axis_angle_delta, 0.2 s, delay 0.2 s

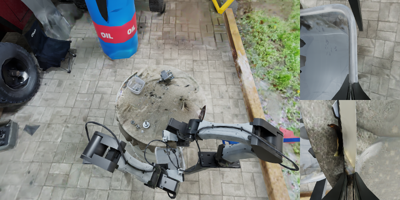R 102 -94 25, 13 10 -99, 99 3 13, 11. L -66 -37 -13, 23 -38 -89, -97 -11 -21, 2. Camera -136 48 891, 48 2 -88, 3 -100 -1

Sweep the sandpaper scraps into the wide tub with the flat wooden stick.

right position: -5.0 -1.6 1.3; rotation: -0.29 0.96 0.03 7.8; gripper: 0.0
left position: 0.0 0.0 0.0; rotation: 0.32 0.71 -0.63 0.1; gripper: 0.0
